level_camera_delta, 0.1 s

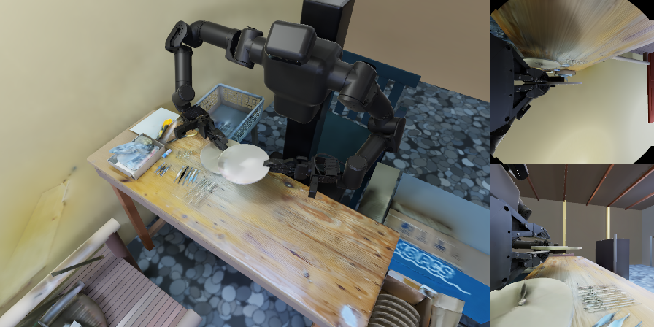R -85 892 880, 63 0 -78, 0 100 0, 31. L 82 894 779, -99 0 12, 0 -100 0, 7. Camera 1343, 0 75 66, 100 0 0

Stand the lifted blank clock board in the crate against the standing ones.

R507501495500499499501 L500500500500500500493
